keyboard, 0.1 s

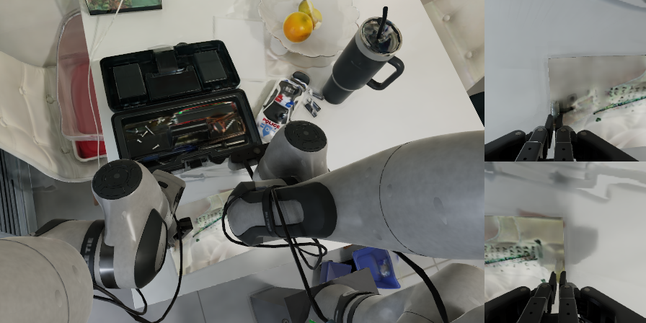R 160 835 146, -6 98 -18, 93 12 34, 8. L -32 835 74, 18 97 -16, 94 -12 33, 8. Camera 861, 15 94 31, 99 -16 0

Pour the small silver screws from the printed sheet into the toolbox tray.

R> s1 x8 L> x8
